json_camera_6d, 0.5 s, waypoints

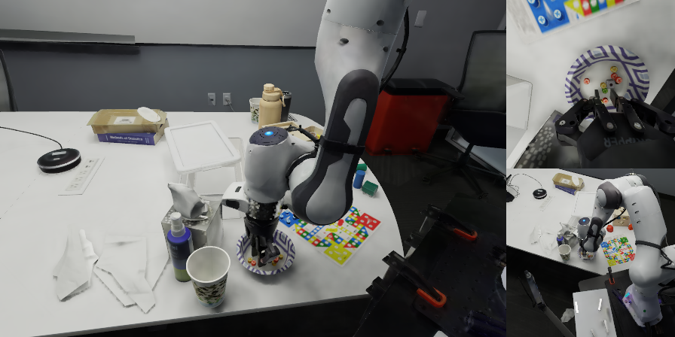R 15 223 695, -4 83 56, 45 52 -73, 31. Camera 590, 4 -83 -56
{"arm": {"position": [0.015, 0.223, 0.695], "rotation": [0.894, -0.224, 0.389, 0.447, 0.516, -0.731], "gripper": 0.031}}

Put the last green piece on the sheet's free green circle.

{"arm": {"position": [0.017, 0.223, 0.695], "rotation": [0.894, -0.222, 0.389, 0.447, 0.514, -0.732], "gripper": 0.000}}
